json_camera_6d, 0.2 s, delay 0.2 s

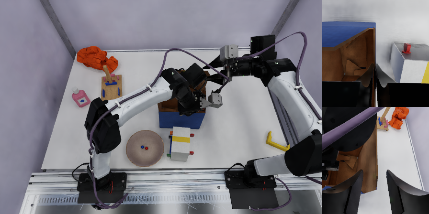R 167 -126 708, -94 0 33, 5 -99 14, 37. L 118 28 789, 49 44 75, -4 87 -49, 3. Camera 855, -2 -50 -86
{"right": {"position": [0.167, -0.126, 0.708], "rotation": [-0.326, -0.151, -0.933, 0.054, -0.989, 0.141], "gripper": 0.037}, "left": {"position": [0.118, 0.028, 0.789], "rotation": [0.871, -0.207, -0.447, -0.043, 0.873, -0.487], "gripper": 0.003}}

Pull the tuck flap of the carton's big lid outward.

{"right": {"position": [0.167, -0.127, 0.707], "rotation": [-0.328, -0.143, -0.934, 0.059, -0.990, 0.131], "gripper": 0.037}, "left": {"position": [0.117, 0.031, 0.788], "rotation": [0.871, -0.203, -0.447, -0.052, 0.867, -0.496], "gripper": 0.000}}
